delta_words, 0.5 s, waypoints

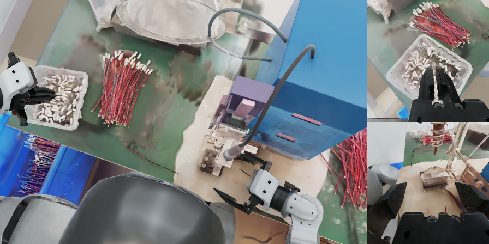R 96 679 30, -81 37 46, 49 2 87, 82. L -288 649 201, 61 75 27, 44 -3 -90, 4. Camera 712, 0 98 21, 100 0 0

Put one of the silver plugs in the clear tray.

R left 1 up 3 away 1 tipaway 1 tipleft 1 L left 13 down 35 away 1 ccw 1 tipleft 2 close 4
